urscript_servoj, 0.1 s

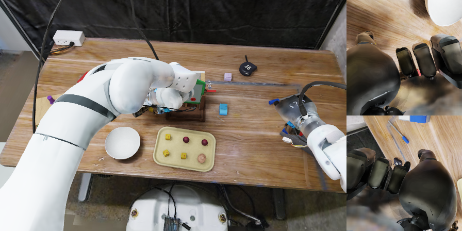R joints -100 -64 35 -148 -57 -8 45, 437 -324 238, 28 -22 -93, -96 -14 -25, 28, tips 4 -139 243, 4 -174 243, 13 -139 144, 30 -147 139, 45 -146 122. L joints -43 -12 155 -62 -152 59 52, 557 152 58, -8 2 -100, 22 98 0, 55, tips -45 127 241, -47 194 242, -17 145 149, 0 151 138, 18 158 128. Camera 38 19 900, 52 2 -86, 4 -100 0
servoj([-1.7422, -1.1225, 0.6153, -2.5898, -0.9926, -0.1378, 0.7810]) # right
rq_move(181) # right
set_thumb([0.004, -0.139, 0.243]) # right
set_index([0.004, -0.174, 0.243]) # right
set_middle([0.013, -0.139, 0.144]) # right
set_ring([0.030, -0.147, 0.139]) # right
set_little([0.045, -0.146, 0.122]) # right
servoj([-0.7586, -0.2114, 2.6990, -1.0747, -2.6474, 1.0223, 0.9125]) # left
rq_move(107) # left
set_thumb([-0.045, 0.127, 0.241]) # left
set_index([-0.047, 0.194, 0.242]) # left
set_middle([-0.017, 0.145, 0.149]) # left
set_ring([0.000, 0.151, 0.138]) # left
set_little([0.018, 0.158, 0.128]) # left

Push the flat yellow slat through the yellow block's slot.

rq_move(174) # right
set_index([0.005, -0.174, 0.242]) # right
servoj([-0.7987, -0.1887, 2.6966, -1.1828, -2.6505, 0.9154, 0.9493]) # left
rq_move(109) # left
